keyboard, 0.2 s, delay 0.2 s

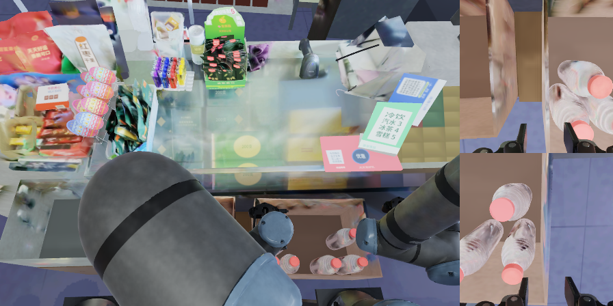R 505 915 123, 0 98 -18, 100 0 1, 40. L 107 914 126, -1 100 0, 100 1 1, 40. Camera 766, 1 89 45, 100 -1 0

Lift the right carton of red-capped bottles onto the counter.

L> x1
